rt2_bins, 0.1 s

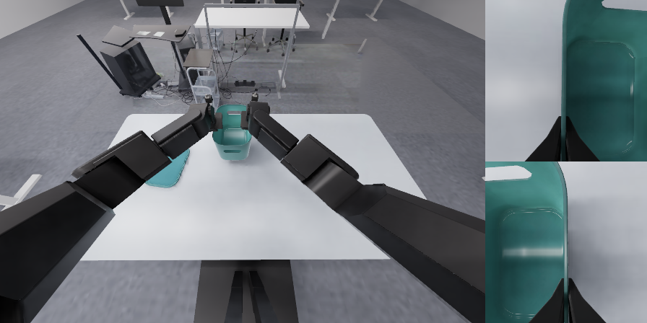R 670 -12 169, 45 8 -89, 0 -100 -9, 3. L 666 150 164, 44 -8 -89, 0 -100 9, 3. Base. Camera 218 25 630, 50 0 -87, 0 -100 0

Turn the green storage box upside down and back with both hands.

0 128 128 128 128 128 128 255 128 128 128 128 128 128 255 129 132 128
